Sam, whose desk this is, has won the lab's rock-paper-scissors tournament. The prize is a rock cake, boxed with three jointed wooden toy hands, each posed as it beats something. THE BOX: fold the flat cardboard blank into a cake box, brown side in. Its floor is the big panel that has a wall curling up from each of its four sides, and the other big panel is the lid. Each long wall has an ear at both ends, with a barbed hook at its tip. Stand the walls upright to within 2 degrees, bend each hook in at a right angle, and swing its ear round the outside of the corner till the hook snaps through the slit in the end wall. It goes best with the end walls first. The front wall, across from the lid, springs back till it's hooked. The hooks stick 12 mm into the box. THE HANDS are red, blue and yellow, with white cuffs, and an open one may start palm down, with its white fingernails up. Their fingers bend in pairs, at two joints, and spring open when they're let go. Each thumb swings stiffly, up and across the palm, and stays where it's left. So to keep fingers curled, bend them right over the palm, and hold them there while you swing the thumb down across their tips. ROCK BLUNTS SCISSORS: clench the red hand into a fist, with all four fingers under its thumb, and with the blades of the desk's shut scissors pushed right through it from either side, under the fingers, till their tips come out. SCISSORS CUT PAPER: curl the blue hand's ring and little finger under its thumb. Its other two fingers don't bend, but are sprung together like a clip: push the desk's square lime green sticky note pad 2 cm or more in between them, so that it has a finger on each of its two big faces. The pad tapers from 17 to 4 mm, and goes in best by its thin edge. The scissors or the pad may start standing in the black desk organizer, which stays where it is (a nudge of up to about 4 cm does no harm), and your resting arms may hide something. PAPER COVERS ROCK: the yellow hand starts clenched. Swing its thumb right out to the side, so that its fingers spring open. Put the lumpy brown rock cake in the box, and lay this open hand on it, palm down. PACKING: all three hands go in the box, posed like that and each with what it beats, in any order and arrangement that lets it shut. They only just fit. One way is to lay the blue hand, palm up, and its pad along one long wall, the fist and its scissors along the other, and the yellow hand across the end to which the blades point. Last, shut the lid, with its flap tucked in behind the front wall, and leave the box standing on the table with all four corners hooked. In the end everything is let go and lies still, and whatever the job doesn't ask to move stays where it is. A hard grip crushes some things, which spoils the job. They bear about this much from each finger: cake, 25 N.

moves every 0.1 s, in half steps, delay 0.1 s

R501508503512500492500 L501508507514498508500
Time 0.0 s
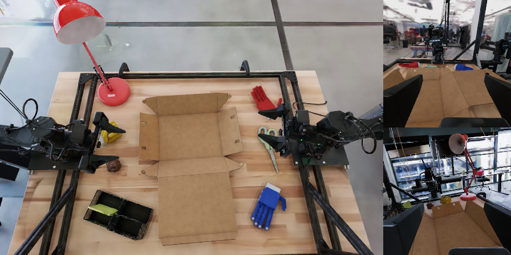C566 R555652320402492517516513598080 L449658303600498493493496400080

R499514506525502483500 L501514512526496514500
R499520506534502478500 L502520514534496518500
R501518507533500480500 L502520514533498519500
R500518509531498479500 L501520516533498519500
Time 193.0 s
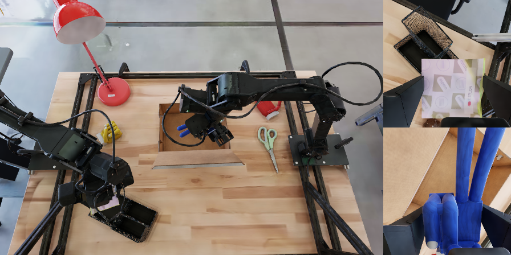C566 R512663323482598511447480583061 L438669264502585448412476458072

L536478552458418529490
L531476554459424527490
L526476554458430525490
L522476552460438521490
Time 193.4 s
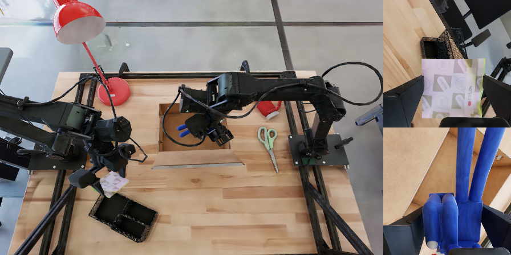C566 R512663323482598511447480583061 L445664274522570432453447430072

L518478548463446518490
L512480541467456515490
L508484535470464513490
L505488527479474508490
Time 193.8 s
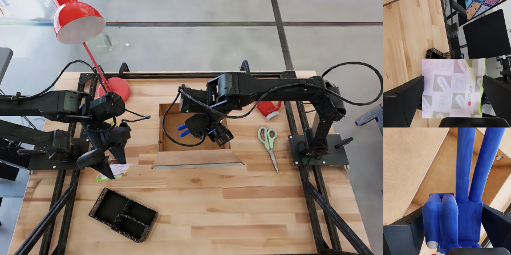C566 R512663323482598511447480583061 L448660282539558428483428433072

L502494514487486505490
L500498504495494502490
hold
hold
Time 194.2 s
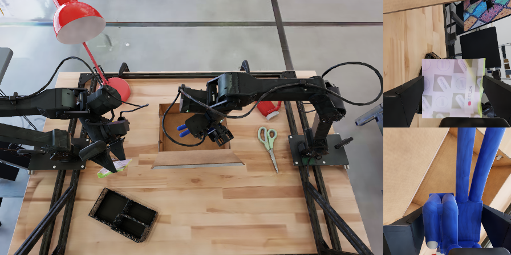C566 R512663323482598511447480583061 L449658286546551428493421440072

hold
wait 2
L507498503497498501490
L532490512490492502490
L562484524480484506490
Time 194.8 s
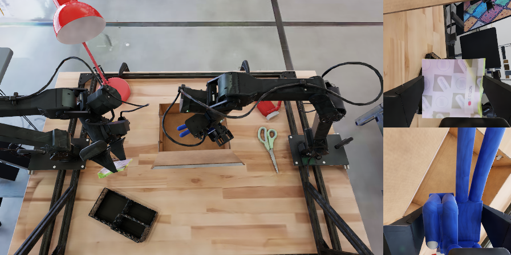C566 R512663323482598511447480583061 L450658286547551428495420441072

L586478537471478506490
L596478550464476508490
L595482557461476509490
L585488559463480509490
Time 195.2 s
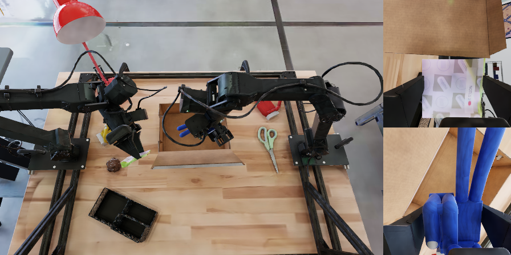C566 R512663323482598511447480583061 L467655294556538427507409459072

L572492555468486507490
L554496546475490506490
L531500529485494504490
L512500512493498501490
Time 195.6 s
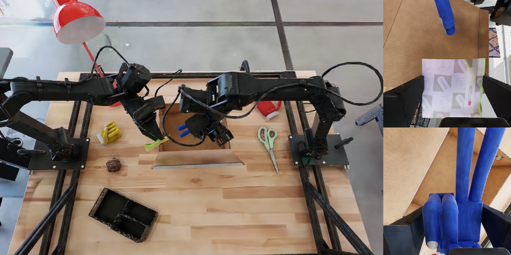C566 R512663323482598511447480583061 L480654305563526426515403479072

hold
hold
hold
hold
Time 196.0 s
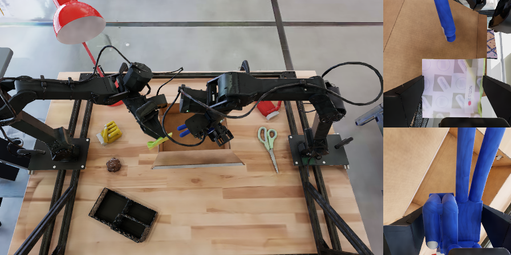C566 R512663323482598511447480583061 L481653305563524426515403481072

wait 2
L511506505501502489490
L524514511500504480490
L527508512500502485490
L524502511
L523496513
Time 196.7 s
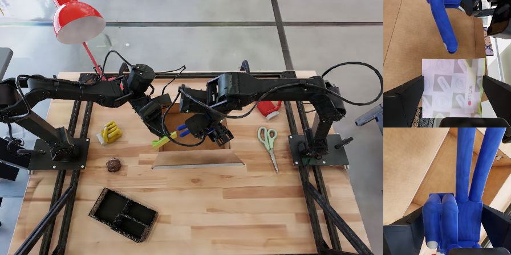C566 R512663323482598511447480583061 L485655307564518425506402481072

L523498513
L521498512
L521500512
L523498513
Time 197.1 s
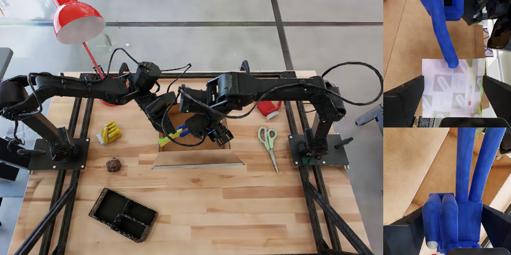C566 R512663323482598511447480583061 L490655310564519425507402481072

L523498513
L521498512
L521498512
L521498512
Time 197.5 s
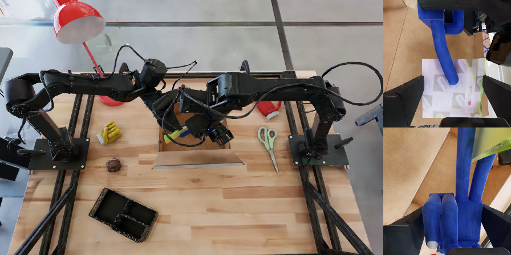C566 R512663323482598511446481582061 L494655312564519425507402481072

L519498511
L515498507
L513498506
L511500505
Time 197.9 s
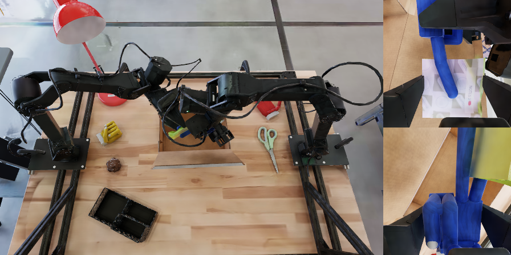C566 R512663323482598511446481582061 L497655314564518425507402482072

L509500504
L507498503
L509500504
L509498504
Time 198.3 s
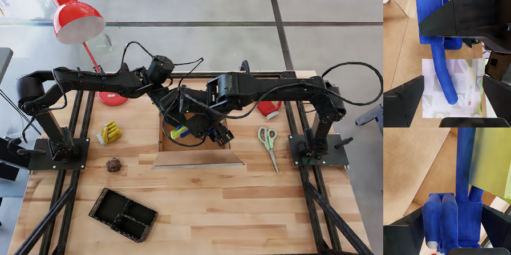C566 R512663323482598511446481582061 L499655315564518425507402482072

L510500502
L506500501
hold
hold
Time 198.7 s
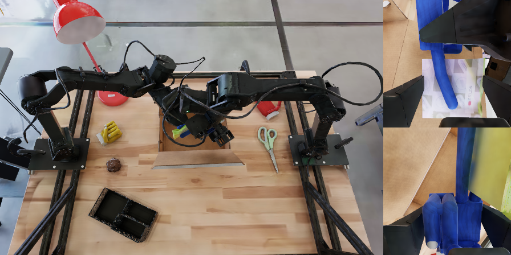C566 R512663323482598511446481582061 L500655316564518425507402482072

hold
L502500501500500500514
L500500500500500500510
L500500500500500500509
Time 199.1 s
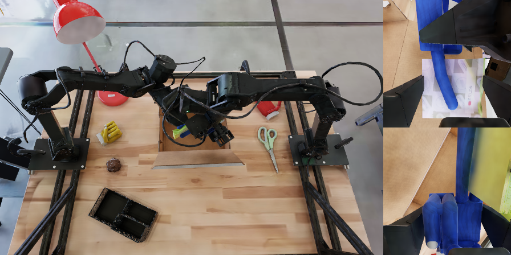C566 R512663323482598511446481582061 L500655316564518425507402481075

hold
hold
hold
hold
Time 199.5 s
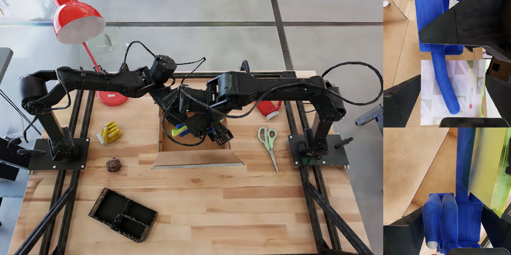C566 R512663323481598512447480582061 L500655315564519425507402481079

L497498503
L495498506
L489496515
L485494519
L478492529
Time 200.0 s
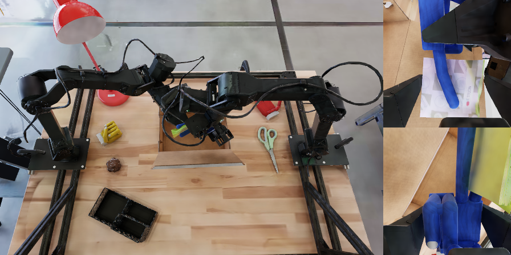C566 R512663323481598511447480582061 L499655317564519425507402482079

L475492530
L477492527
L482494520
L485496518
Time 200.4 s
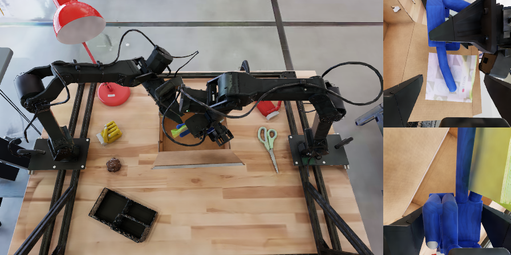C566 R512663323481598511447480582061 L494653323564519425507402482079

L487496514
L491496511
L492498507
L494498508
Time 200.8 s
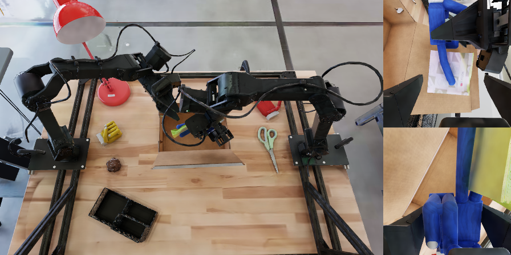C566 R512663323481598511447480582061 L492653325564519425507402481079

L493498510
L494498508
L494498508
L498498504
